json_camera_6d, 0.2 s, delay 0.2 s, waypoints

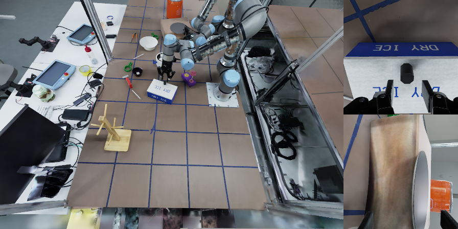R 122 -789 1446, -41 -57 71, -11 -74 -66, 88. L -53 -273 1144, -14 65 74, 93 34 -12, 42. Camera 1014, 5 -47 -88
{"right": {"position": [0.122, -0.789, 1.446], "rotation": [-0.904, 0.352, -0.241, -0.111, -0.740, -0.664], "gripper": 0.088}, "left": {"position": [-0.053, -0.273, 1.144], "rotation": [0.332, -0.675, 0.658, 0.933, 0.340, -0.122], "gripper": 0.042}}

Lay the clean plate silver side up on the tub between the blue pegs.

{"right": {"position": [0.122, -0.789, 1.445], "rotation": [-0.906, 0.349, -0.240, -0.108, -0.737, -0.667], "gripper": 0.088}, "left": {"position": [-0.053, -0.273, 1.144], "rotation": [0.332, -0.677, 0.657, 0.933, 0.339, -0.122], "gripper": 0.042}}
